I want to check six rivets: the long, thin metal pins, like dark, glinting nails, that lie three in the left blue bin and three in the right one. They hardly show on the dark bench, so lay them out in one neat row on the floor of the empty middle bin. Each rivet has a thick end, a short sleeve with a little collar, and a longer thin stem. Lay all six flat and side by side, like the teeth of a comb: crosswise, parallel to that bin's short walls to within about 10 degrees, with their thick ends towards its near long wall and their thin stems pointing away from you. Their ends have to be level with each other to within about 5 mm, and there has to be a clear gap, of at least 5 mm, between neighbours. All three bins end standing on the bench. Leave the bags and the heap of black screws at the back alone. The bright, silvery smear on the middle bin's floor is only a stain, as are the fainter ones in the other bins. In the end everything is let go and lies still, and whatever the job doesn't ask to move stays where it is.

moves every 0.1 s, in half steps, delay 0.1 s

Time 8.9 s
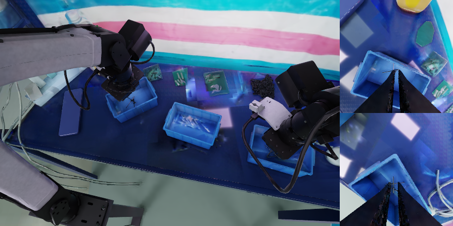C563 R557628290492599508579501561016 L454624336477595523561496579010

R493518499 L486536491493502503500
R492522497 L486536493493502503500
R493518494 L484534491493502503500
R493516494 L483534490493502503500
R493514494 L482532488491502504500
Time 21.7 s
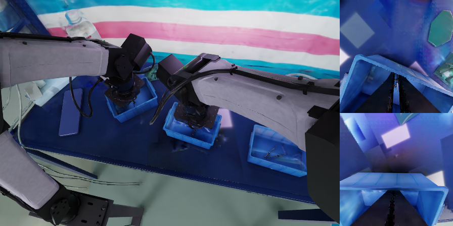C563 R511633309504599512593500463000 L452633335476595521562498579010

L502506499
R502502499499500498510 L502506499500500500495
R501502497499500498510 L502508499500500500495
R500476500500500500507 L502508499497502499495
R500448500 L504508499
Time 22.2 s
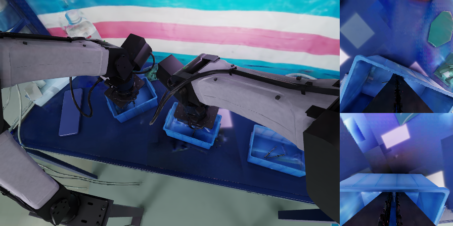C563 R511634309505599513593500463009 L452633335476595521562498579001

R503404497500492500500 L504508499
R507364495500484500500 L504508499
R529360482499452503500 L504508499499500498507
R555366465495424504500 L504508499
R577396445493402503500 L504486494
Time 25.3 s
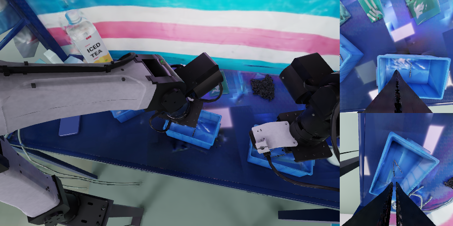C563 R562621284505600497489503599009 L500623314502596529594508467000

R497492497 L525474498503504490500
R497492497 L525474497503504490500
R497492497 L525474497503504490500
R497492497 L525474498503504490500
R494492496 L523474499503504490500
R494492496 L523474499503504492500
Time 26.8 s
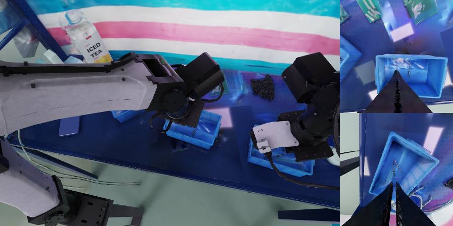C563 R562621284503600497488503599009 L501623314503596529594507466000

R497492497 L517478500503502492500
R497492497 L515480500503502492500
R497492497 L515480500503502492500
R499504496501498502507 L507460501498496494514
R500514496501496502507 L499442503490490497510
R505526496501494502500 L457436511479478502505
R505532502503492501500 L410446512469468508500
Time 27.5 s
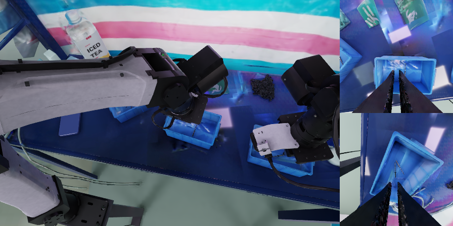C563 R562622283503600496487505599015 L504618315507596529594504466012

R503532507505492502500 L357472514457458515500
R502532510505492502500 L337480512452456515500
R500532511503494503500 L341476506450456509500
R500532511 L347474501450458505500
R497532510 L370484503452464500500
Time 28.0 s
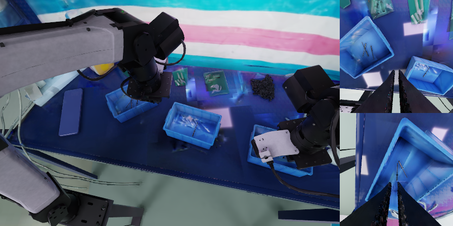C563 R564627282503600497483503599015 L478617323495600506600505494011

R498532505 L387500504452470498500
R498530505 L426518499461482499500
R498526505 L457530494468492500500
R498524505 L481516480476498499500
R497522503 L495500476484502498500
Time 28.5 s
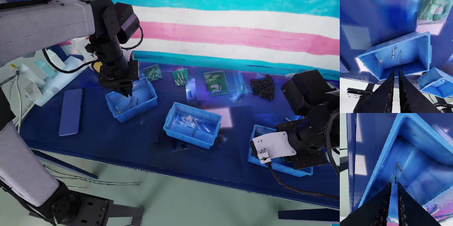C563 R564631283502600498482502598015 L459620329496599487599505512011

R498520501 L497488477488502498500
R498518501 L496486478489500500500
R498516501 L494486479489500500500
R498516501 L494486479489500500500
R498516501 L494488479489500500500
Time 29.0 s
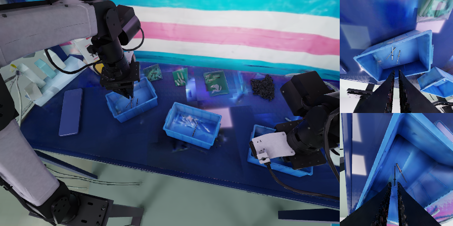C563 R564632283502600499482501598015 L460621329497599485599504511011

R497514499 L494488479489498500500
R499514498 L494488479490498502500
R499514498 L494488479490498502500
R499514498 L494488479490498502500
R497514499 L494488479490498502500
R497514499 L494488479490498502500
R499512498 L494488479490498502500
R499508498 L493492483492498501500
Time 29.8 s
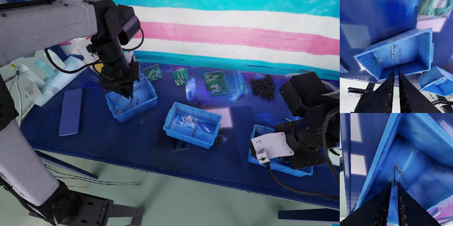C563 R564632283502600498482502598015 L460620328497599484599505510011

R499508498 L495494487
R500508500 L497496493
R500508500 L498496494
R500508500 L498496494
R497508499 L498496494
R498508501 L498496494
R498506501 L498496494
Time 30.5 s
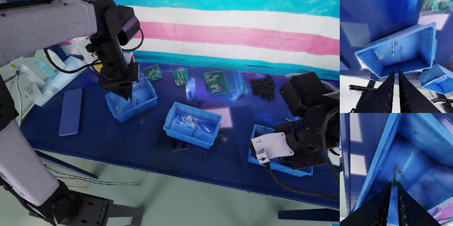C563 R564633283502600498482502598015 L459620327497598482599505510011

R498506501 L498496494
R498504501 L498496494
R498504501 L497496497
R498504501 L497496499
R499504498
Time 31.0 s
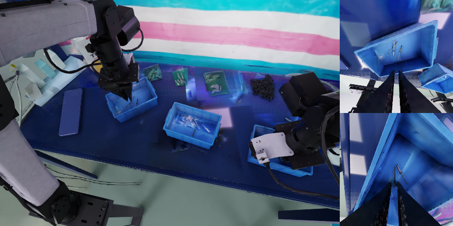C563 R564633283502600498482502598015 L459620326496598481599506510011

R500504500
R498504501
R500510500499500498495 L497508503502502499500
R500516500500500500495 L493518505500504500500
R500516500500500500495 L490530506500506500500
R499512498499500498495 L488540507500508500500
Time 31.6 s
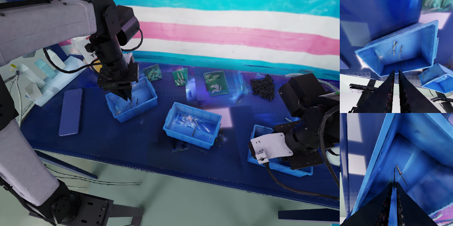C563 R564634283502600498482502598011 L459620326497598480599506511011

R499510498499500498495 L488550507500510500500
R499510498499500498495 L490556508500512500500
R500510500 L493554509502510499500
R499510498 L496550510504508499500
R501484502 L497546510504508500500
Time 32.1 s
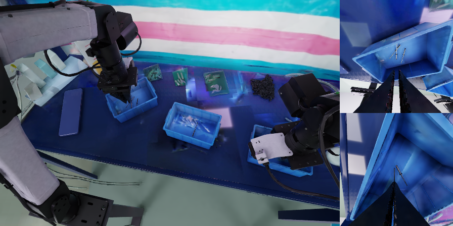C563 R564634283502600498482502598002 L457624327496598479600505507011

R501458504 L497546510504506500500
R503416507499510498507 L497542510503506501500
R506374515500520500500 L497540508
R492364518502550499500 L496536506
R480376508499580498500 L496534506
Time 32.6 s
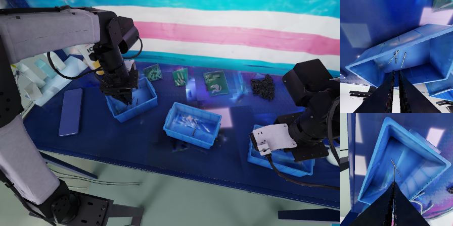C563 R563624287501600499486501599002 L457628327497598480600505506011

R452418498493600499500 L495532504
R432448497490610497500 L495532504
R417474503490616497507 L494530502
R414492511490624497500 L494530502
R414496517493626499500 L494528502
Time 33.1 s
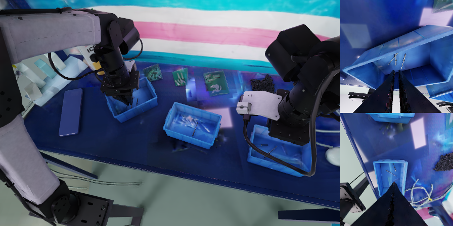C563 R551612291500600499539501592000 L457629327497598480600505506011

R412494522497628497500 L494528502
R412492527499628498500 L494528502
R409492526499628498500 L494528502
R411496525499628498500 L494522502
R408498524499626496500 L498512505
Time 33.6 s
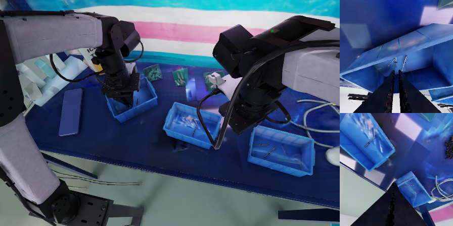C563 R533613297499600498589502545000 L457631327496598479600505505011

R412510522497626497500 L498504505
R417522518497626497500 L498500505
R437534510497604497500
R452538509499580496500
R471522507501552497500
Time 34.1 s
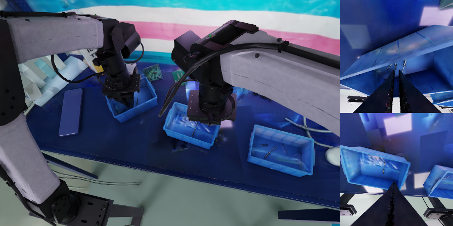C563 R517617301498600498599501485000 L457632327497598480600504505011

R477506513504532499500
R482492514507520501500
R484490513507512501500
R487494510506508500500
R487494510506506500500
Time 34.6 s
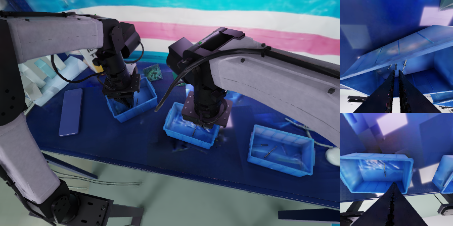C563 R515621300499600496594499465000 L457632328497598480600504505011

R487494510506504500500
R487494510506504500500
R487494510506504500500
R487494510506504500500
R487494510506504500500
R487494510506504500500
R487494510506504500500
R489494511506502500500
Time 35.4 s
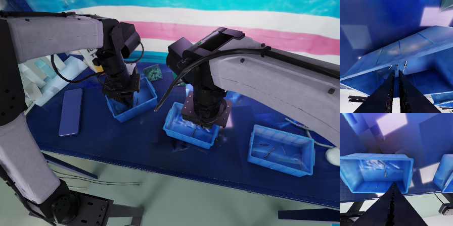C563 R514621300499600496593500464000 L457632328496598480600505504011

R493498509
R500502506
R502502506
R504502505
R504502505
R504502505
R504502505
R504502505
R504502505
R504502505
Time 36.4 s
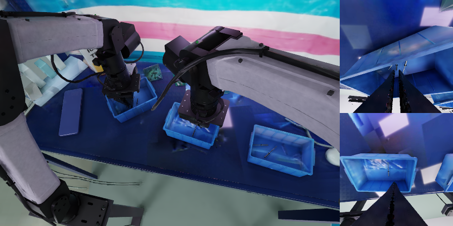C563 R513620301498600498593501463000 L457632328496598480600505504011

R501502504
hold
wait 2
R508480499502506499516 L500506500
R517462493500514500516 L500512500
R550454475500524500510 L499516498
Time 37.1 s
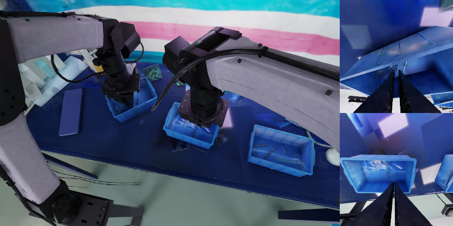C563 R513620301499600498592501462010 L457632328496598481600505504011

R586448452499534498500 L499518496
R622452429499542498500 L498516494
R639456427503548501500 L499512496
R638470431505550502500 L498508494
R633482434505550502500 L498508494
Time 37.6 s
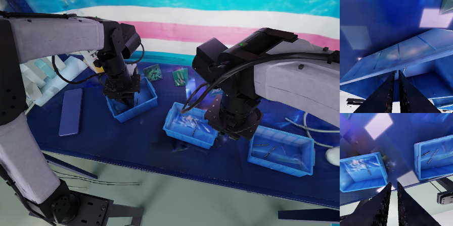C563 R530615291500600496582498443015 L457633328496598482600504505011

R619502448505546502500 L498508494
R610516462505542502500 L498508494
R576528487505530502500 L498508494
R546532503505518502500 L498508494
R518520508508508503500 L498506494
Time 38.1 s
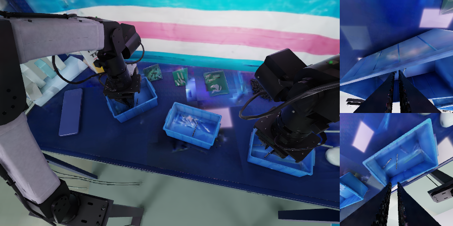C563 R551617283500600496564497424015 L457633328496598482600504505011

R510510503505504502500 L498504494
R510506494
R511504489
R512504487
R512506487
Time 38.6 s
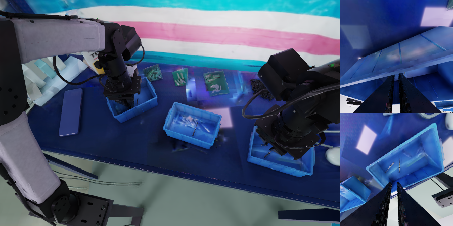C563 R552619285498600500563501422015 L457634328496598480600505504011

R514506486
R514506486
R513504484
R513506484
R513504484
R513504484
R513506484
R513504484
R513504484
R513504484
R513504484
R513504484
R512502487
R506498493
R503494497
R501492497
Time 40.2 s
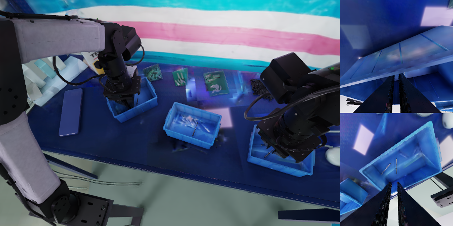C563 R553620284499600498562499421015 L457634328496598480600505504011

R501492497
R501492497
R501492497
R510514503 L500504500500500500495
R515534505 L500508500500500500495
R514540509 L500510500500500500495
R512540513 L500510500
R507538517503494501500 L500510500
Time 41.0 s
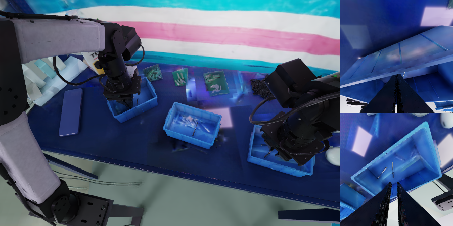C563 R556624283499600499559500419015 L457634328496598480600505504002

R507540512500492500500 L500508500
R504536509498492501500 L500508500
R503534507497492499500 L500508500500500500507
R500532506497494499500 L500508500
R501534504497494499500 L500508500
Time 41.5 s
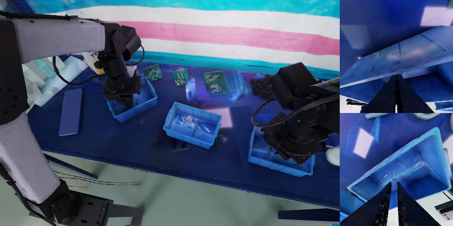C563 R557628285498600501560502420015 L457634328496598480600505504002

R501530502496494500500 L500508500
R500528500496494500500 L500508500
R500526500496494500500 L500508500
R500526500496494500500 L500508500
R499524498496494500500 L500508500
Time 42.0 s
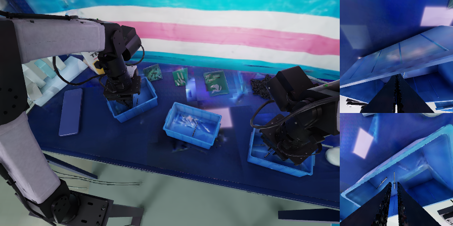C563 R558631285498600501560502420015 L457634328496598480600505504002

R499520498496494500500 L500508500
R499518498496494500500 L500508500
R499516498496494500500 L500508500
R499516498496496500500 L500508500
R499516496496496500500 L500508500
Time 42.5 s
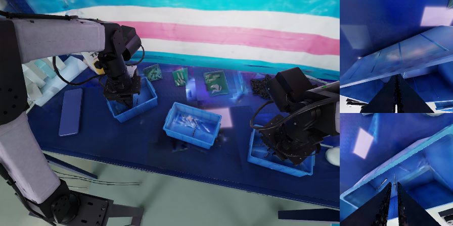C563 R557631286498600502560503420015 L457634328496598480600505504002

R500516496496496500500 L500508500
R500516496493496499500 L500508500
R499516496496494500500 L500508500
R499514498496496500500 L500508500
R499514498496496500500 L500508500
R499514496496496500500 L500508500
R499514496496496500500 L500508500
R499514498496496500500 L500508500
R499514498496496500500 L500508500
R499514498496496500500 L500508500
R499514498496496500500 L500508500
R499514498496496500500 L500508500
R499512498496496500500 L500508500
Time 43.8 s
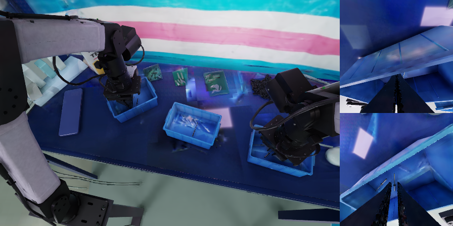C563 R558632286498600501560502420015 L457634328496598480600505504002

R499508498 L500508500
L500508500
L500508500
L500508500
R499506498498498501495 L501484497
R499512498498498501495 L501462493
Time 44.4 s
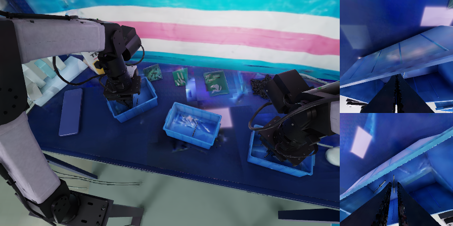C563 R558633285499600500561501421014 L457634328496598480600505504002

R499512498498498501495 L505416485
R499508498498500501495 L509370479500504500500
R499508496498500501495 L543348463502516499500
R500508494497500499495 L573350447504526499500
R501508491 L608402416496536501500
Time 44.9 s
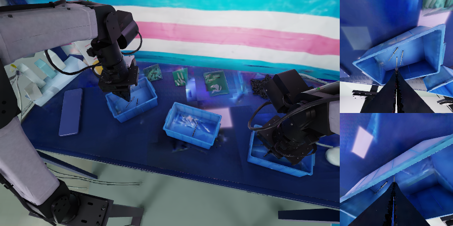C563 R557634286498600501562502421002 L460621328497599483600504501002

R501508493 L623446403493536503500
R501508491 L626474406491532506500
R501508493496500500507 L630484416493528505500
R501508493 L623508431493526505500
R501508493 L613528437493524505500
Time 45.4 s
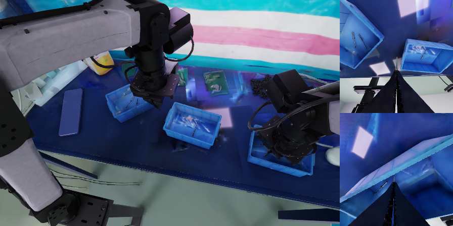C563 R557634286498600501562502421002 L487614314492599486596504472002

R501508493 L577536456493514505500
R501508491 L556534473496506501500
R501508493 L534516488
R501508493 L530502499
R501508493 L523494499500496496500
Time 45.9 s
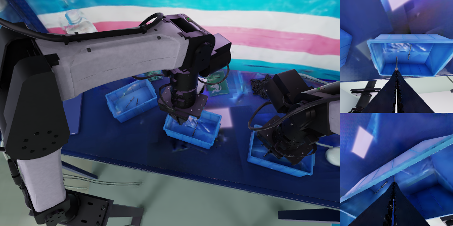C563 R557634286498600501562502421002 L498621306486598484592507461002

R501508493 L522494500
R501508493 L519494499
R501508493 L519494499
R501508493 L518494497
R501508493 L518494497
R501508493 L518494497
R501508491 L518494497
R501508491 L518494497
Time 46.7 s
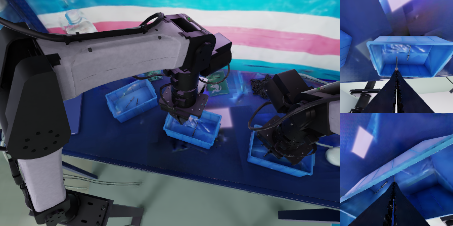C563 R557634286498600501562502421002 L499621307487598485592507462002

R501508493 L516494496
R501508493 L510496494
R501508493 L505498491
R501508493 L503498490
R501508491 L503498490
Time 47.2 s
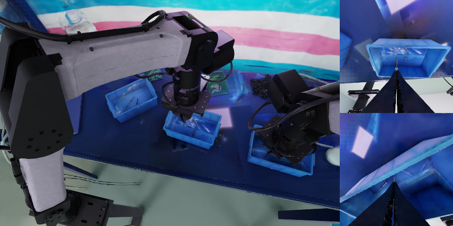C563 R557634286498600501562502421002 L501621308488598486593506463002

R501508491 L503498490
R501508493 L503498490
R501508493 L503498490
R501508493 L503498490
R501508491 L500500494
R501508493 L499500496
R501508493
R501508491
R501508493
R501508493 L499520492
R501508493 L499538487
R501508491 L500542485
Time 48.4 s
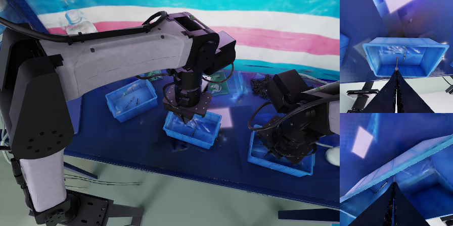C563 R557634286498600501562502421002 L502621307488598485593505463002

R501508493 L500550485
R501508493 L504546490
R501508493 L505542491501498497500
R501508493 L504534494
R501508491 L503530497
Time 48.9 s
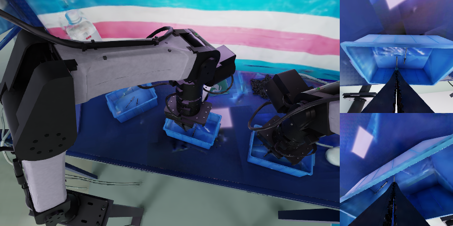C563 R557634286498600501562502421002 L501628304487598484593506463002

R501508493 L502530499
R501508493 L501532497
R501508493 L499528496
R501508493 L499526496
R501508491 L499524496
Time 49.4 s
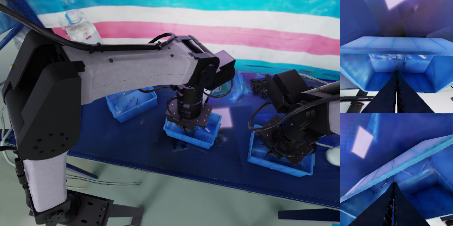C563 R557634286498600501562502421002 L502631304488598484593506464002

R501508493 L499522496
R501508493 L497522497
R501508493 L497518497
R501508493 L496516495
R501508493 L496516495
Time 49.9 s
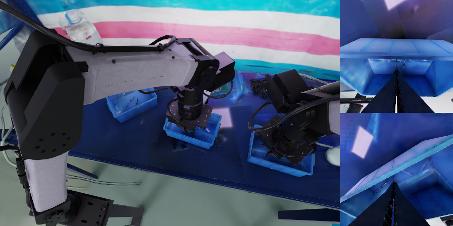C563 R557634286498600501562502421002 L502632304488598484593505464002

R501508493 L494516496
R501508493 L496514495
R501508493 L496514495
R501508493 L496514495
R501508493 L496514495
R501508491 L496514495
R501508493 L496514495
R501508493 L496512495
R501508493 L497508499
R501508493
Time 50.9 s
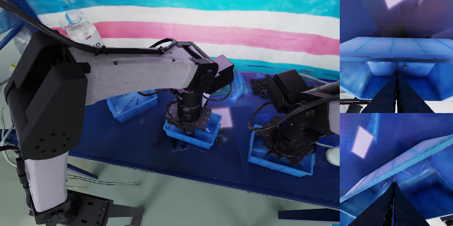C563 R557634286498600501562502421002 L502634303488598484593506464002

R501508491
R501508493
R501508493
R501508493
R501508493
R501508493
R501508493
R501508493 L500498500500500500514
R501508493 L500500500500500500508
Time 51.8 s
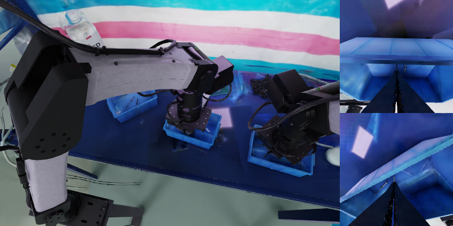C563 R557634286498600501562502421002 L502634303488598484593505464005

R501508493
R501508493
R501508493
R501508493
R501508493
R501508493 L500474500
R501508493 L500446500
R501508493 L496406501502508499500
